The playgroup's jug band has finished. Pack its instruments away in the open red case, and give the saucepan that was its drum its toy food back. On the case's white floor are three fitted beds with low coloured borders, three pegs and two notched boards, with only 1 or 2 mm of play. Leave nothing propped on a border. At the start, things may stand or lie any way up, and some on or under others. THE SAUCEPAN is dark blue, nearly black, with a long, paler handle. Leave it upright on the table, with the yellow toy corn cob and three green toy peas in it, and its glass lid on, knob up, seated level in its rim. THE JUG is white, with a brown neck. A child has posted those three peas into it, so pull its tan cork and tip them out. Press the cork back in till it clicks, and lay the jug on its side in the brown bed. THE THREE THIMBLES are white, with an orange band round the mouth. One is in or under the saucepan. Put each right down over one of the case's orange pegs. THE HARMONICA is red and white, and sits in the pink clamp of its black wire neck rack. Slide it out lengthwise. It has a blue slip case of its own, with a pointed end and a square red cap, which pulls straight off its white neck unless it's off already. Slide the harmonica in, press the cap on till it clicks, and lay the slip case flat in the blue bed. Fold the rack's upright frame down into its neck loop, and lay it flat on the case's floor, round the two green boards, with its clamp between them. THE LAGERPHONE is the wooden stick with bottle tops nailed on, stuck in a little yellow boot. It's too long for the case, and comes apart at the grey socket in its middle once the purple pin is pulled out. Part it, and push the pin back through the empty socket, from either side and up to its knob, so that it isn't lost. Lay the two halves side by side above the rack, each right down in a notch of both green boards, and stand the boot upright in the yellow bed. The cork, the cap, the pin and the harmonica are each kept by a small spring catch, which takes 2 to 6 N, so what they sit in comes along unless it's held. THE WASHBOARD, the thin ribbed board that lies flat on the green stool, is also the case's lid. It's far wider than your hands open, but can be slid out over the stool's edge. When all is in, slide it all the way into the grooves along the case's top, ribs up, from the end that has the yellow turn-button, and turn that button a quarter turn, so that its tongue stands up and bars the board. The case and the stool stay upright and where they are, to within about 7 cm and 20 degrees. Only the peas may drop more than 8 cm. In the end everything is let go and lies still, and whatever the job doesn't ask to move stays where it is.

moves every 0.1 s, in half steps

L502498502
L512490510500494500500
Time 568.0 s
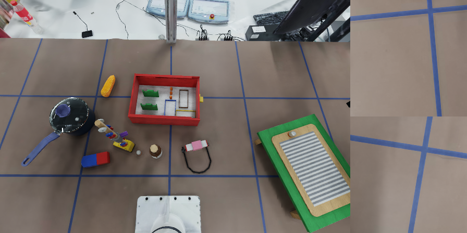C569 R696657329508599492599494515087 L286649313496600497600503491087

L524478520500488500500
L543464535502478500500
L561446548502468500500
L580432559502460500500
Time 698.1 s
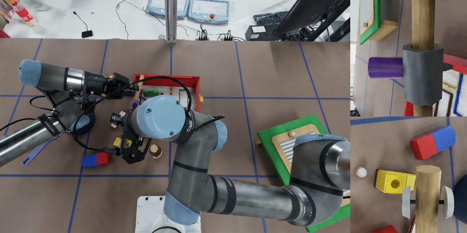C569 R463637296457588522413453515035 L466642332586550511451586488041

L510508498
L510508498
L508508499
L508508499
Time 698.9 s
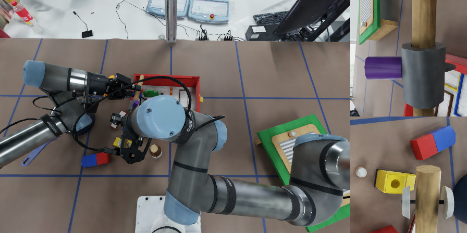C569 R463637296457588522413453515035 L467643333586550511451586488041

L508506499
L506506499
L504504497
L504504497
L502504498
L502504498
L502504498
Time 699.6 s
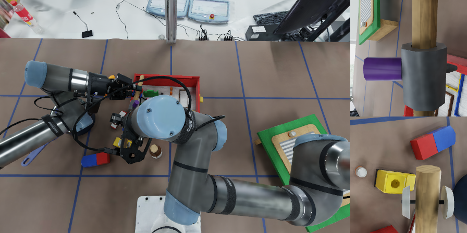C569 R463637296457588522413453515035 L468643333586550511451586488041

hold
hold
hold
hold
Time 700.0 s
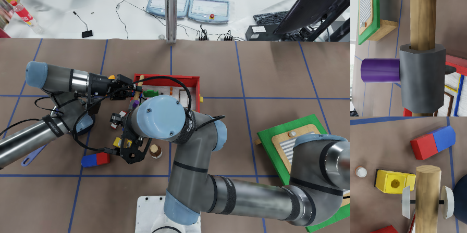C569 R463637296457588522413453515035 L468644332586550511451586487041

L498498500500500500460
L498498500500500500460
L498498500500500500460
hold
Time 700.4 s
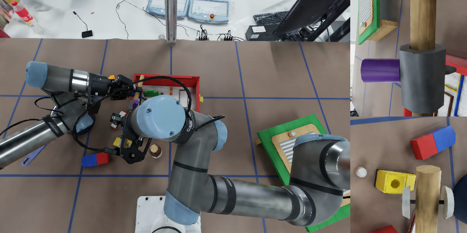C569 R463637296457588522413453515035 L468644332586550511451586487028

L498498500500500500466
L498498500500500500476
L498498500500500500476
L498498502500500500476
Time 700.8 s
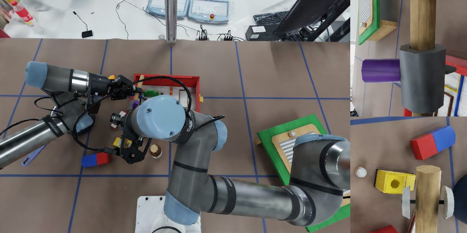C569 R463637296457587522413453515035 L468644332586550511451586488023

R502500500500500500514
R502500500500500500513
R502500500500500500513
R502500500500500500513
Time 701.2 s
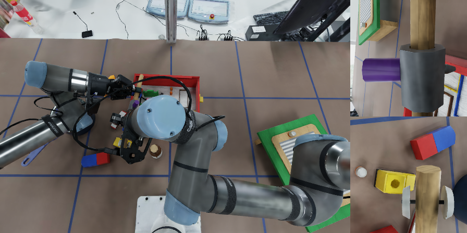C569 R463637296457587522413453515042 L468644332586550511451586488023

R506490497500500500513
R511478496
R515470493
R519464493
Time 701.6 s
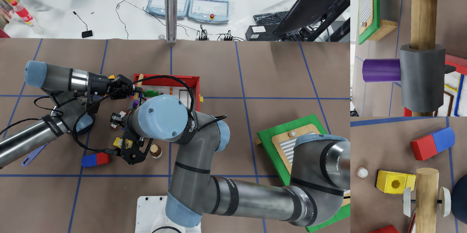C569 R464635296457587522413453515048 L468644333586550511451586487023

R521460492
R521458492
R521456490
R521456490
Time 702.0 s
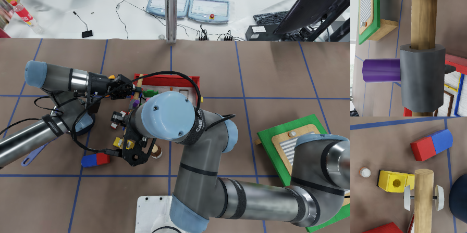C569 R466631295457587522413453515048 L468644333586550511451586488023

R517466493
R511476496
R508486499
R504494501
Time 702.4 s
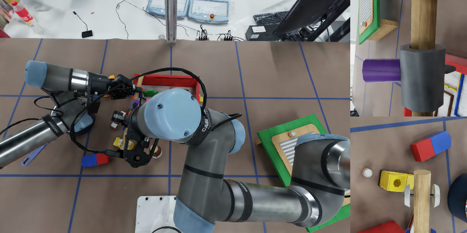C569 R468627294457587522413453515048 L468644333586550511451586488023

hold
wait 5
L472494505
L400480518500500498490
L308460526
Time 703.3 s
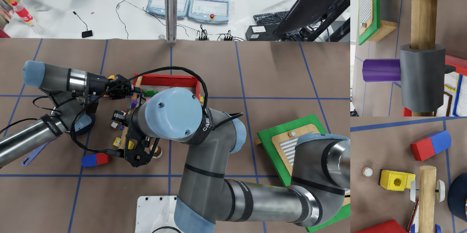C569 R469627294457587522413453515048 L465643333586550511451586488023

L225442529
L260452522
L248450508
L291460499
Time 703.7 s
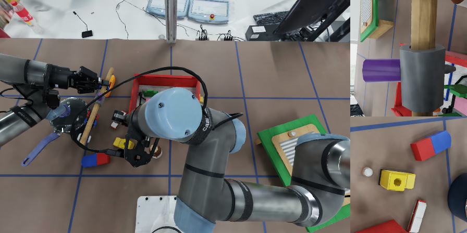C569 R469627294457587522413453515048 L435637336586549511452587488023

L347472497
L400482496
L443492498
L469496499
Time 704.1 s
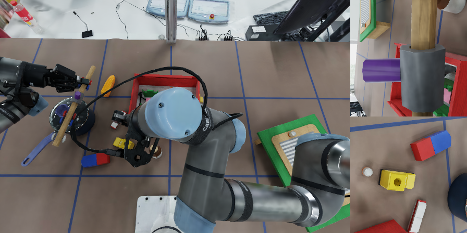C569 R469627294457587522413453515048 L421634335586549511452587488023

L484498501
L490498502
L494500503
hold
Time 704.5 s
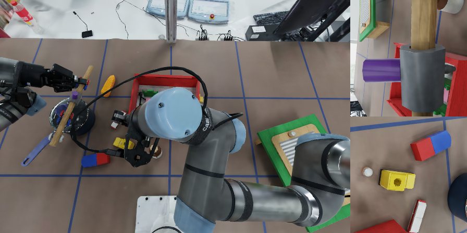C569 R469627294457587522413453515048 L419634335586550511452587487023

hold
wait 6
L469520497
L406558486
L372576478
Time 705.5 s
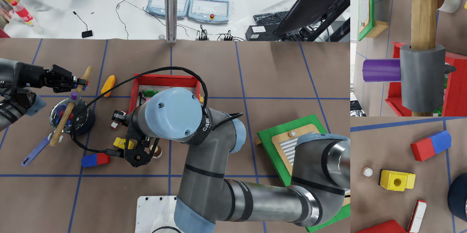C569 R469627294457587522413453515048 L416636335586549511452587488023

L383568480
L412548483
L447528489
L470514493
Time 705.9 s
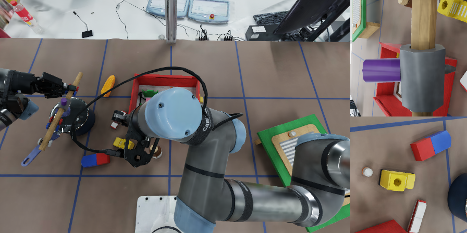C569 R469627294457587522413453515048 L405643333586549511452587488023

L483506497
L489502498
L494500499
hold
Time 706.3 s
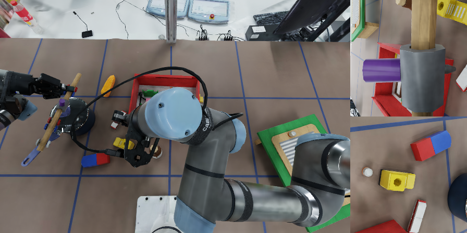C569 R469627294457587522413453515048 L403644333586550511452587487023

hold
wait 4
R500500500496504501500
R500500502492512503500
R503500504487520504500
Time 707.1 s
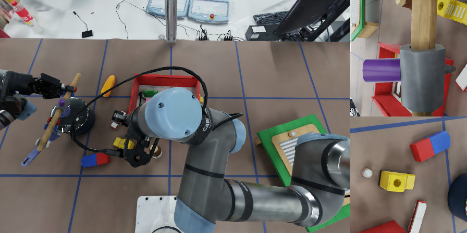C569 R468627294457588522413453517048 L403644333586550511452587487023

R503500508481528507500
R506500511475538508500
R506500513470544512500
R507498515464552513500
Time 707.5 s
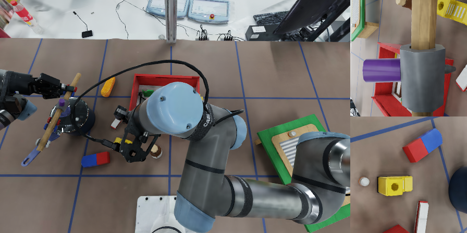C569 R469627295457588519419453533048 L403644333586550511452587487023

R509498515460558513500
R511498516456564514500
R511498516454570514500
R513498518451574513500
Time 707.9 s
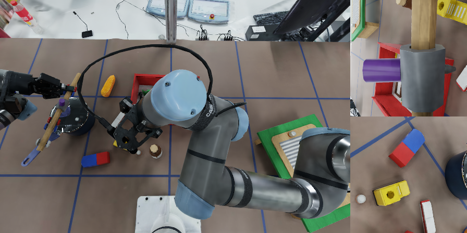C569 R470627296456588515431456557048 L403643333586550511452587487023

R514498520450578513500
R516498520447580511500
R518498519445582512500
R518496519443582510500
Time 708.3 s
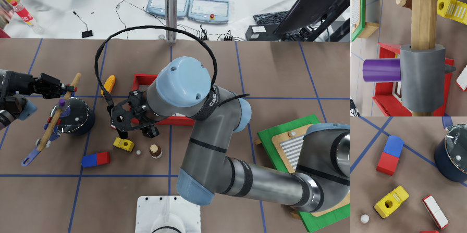C569 R472626298455589510460470587048 L403643333586550511452587487023

R518496519443582510500
R518494519445582508500
R518492519446580506500
R518492519448576505500
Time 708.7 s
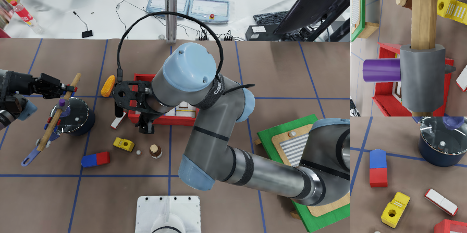C569 R473626300454589505489489599048 L403644333586550511452587487023

R517492517450572503500
R517492517452568503500
R517492515456564502500
R515492514460558501500
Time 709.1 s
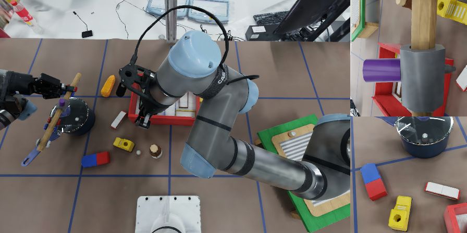C569 R475624301454589500522512597048 L403644333586550511452587487023

R515492514465550500500
R512494512470542501500
R510494510476534500500
R508496509484524501500
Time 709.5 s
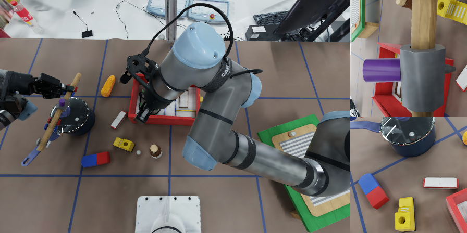C569 R476624302453588497538523589048 L403644333586550511452587487023

R505498505490516500500
R505500505494510499500
R503500504
R503502504
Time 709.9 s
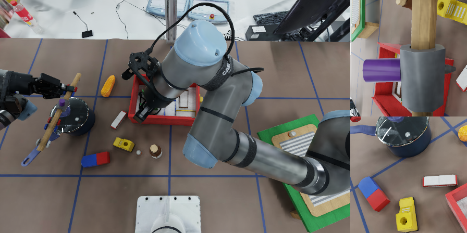C569 R477623303453588496544527585048 L403644333586550511452587487023

R503502504
R503500504
hold
hold
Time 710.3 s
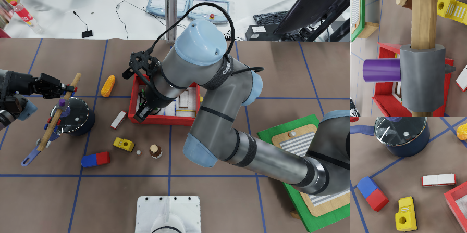C569 R477623303453588496545528585048 L403644333586550511452587487023

hold
R500500500498502500500
R502498502492512499500
R505494503482526499500
R509490506471540499500
R512488510461554499500
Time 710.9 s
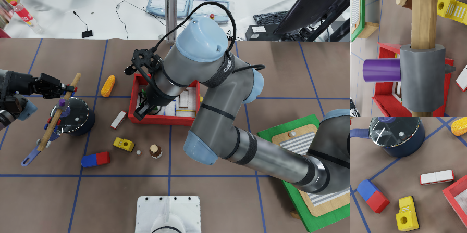C569 R478623304453588495552533579048 L403644333586550511452587487023

R514484512453564498500
R515482514451568497500
R517484513451566497500
R514486512457560496500
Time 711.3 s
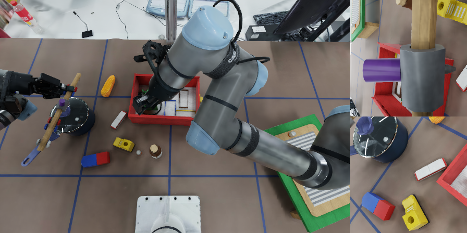C569 R479621305452587491569544558048 L403644333586550511452587487023

R512488508467546498500
R509492505477532498500
R505496503486518499500
R502498502492510499500
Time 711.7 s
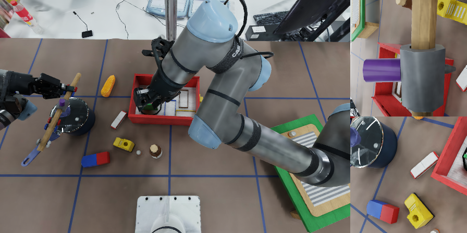C569 R481620306451586488578550538048 L403644333586550511452587487023

hold
hold
hold
hold
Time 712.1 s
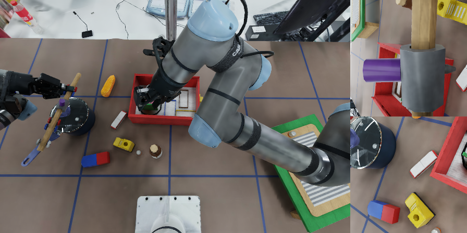C569 R481620306451586487579550535048 L403644333586550511452587487023

hold
R488502502502498500488
R476502504502498500488
R466504504502498500488
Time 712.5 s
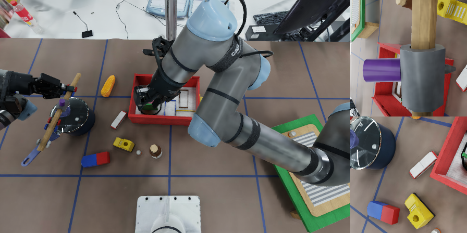C569 R480620307451586488579550535045 L403644333586550511452587487023

R456502504
R452504503500498500495
R450504503
R448504503
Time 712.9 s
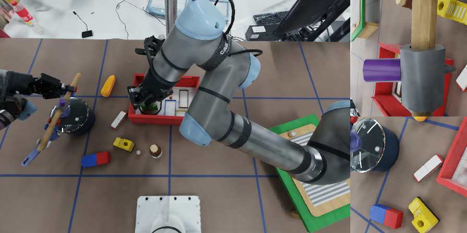C569 R476620307451586488579550535036 L403644333586550511452587487023

R448502503
R446502504
R448502503
R448502503
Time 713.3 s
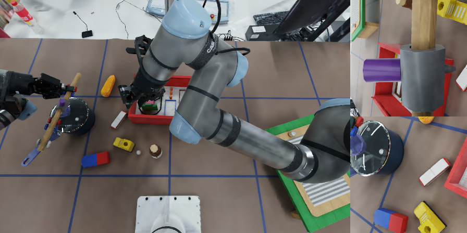C569 R469621309451586487579550535036 L403644333586550511452587487023

R448504503
R446504504
R446504504
R446502504
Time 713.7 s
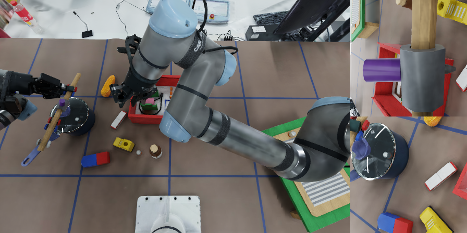C569 R464621309451586487579550535036 L403644333586550511452587487023

R448502503
R448502503
R448502503
R447502501
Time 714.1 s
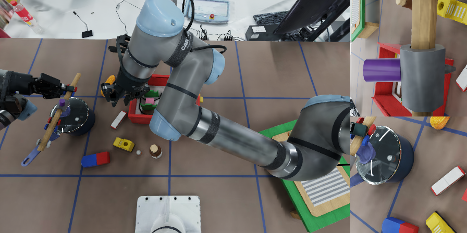C569 R457622310451586487579550535036 L403644333586550511452587487023

R447502501
R445504502
R446504504
R446504504
